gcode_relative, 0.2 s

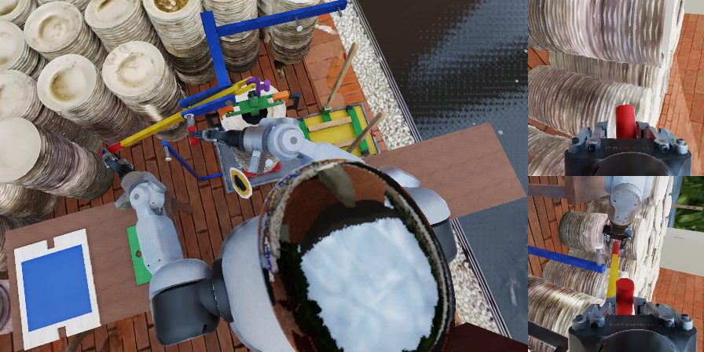R 415 168 656, 46 81 -37, 0 42 91, 24. L 522 503 483, 81 48 -34, 18 35 92, 38. Camera 50 58 1474, 22 -6 -97, -28 -96 0

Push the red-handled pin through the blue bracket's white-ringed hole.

T1 G91 G1 X8.0 Y0.0 Z0.6 A0.0 B0.0 C0.0 S0.0
T2 G91 G1 X0.0 Y0.0 Z0.0 A0.0 B0.0 C0.0 S33.1
